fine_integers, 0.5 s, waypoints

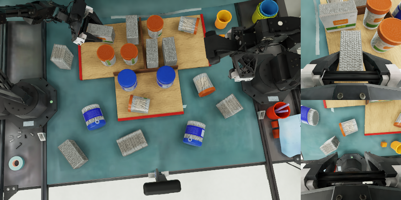R 6 -258 229, 1 7 -100, 100 -2 0, 66. L 257 176 47, -22 -76 -62, -96 27 2, 51. Camera -236 12 930, 21 -1 -98, -10 -99 -1
588,-25825,22922,-22176,-21637,-781,6638,25718,17625,4747,14184,-18395,6637,5111

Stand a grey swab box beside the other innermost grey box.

577,-25805,22940,-22155,-21638,-795,6680,27469,21814,12640,14080,-19262,7663,5220
